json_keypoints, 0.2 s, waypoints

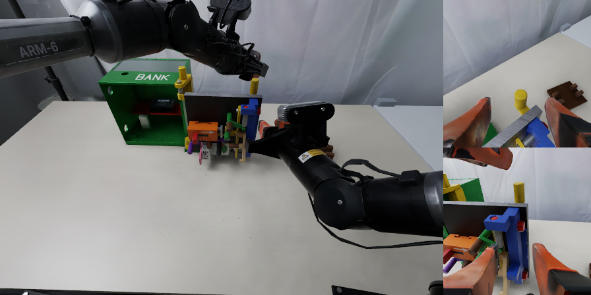R 326 -121 215, 96 23 -18, 21 -97 -11, 37. L 433 -66 298, 66 -55 -52, -65 -76 -2, 55. Camera -14 -12 481, 72 0 -70, 0 -100 0
{"right": {"points": [211.2, -148.3, 236.7, 319.8, -93.1, 217.6, 331.9, -148.0, 211.5]}, "left": {"points": [354.1, -0.3, 360.7, 408.7, -94.2, 297.4, 457.3, -37.3, 299.2]}}

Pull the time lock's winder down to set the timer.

{"right": {"points": [219.7, -119.3, 227.8, 328.0, -67.3, 200.5, 338.3, -122.3, 194.4]}, "left": {"points": [355.7, -2.3, 343.6, 406.9, -94.7, 275.3, 455.3, -37.1, 275.3]}}
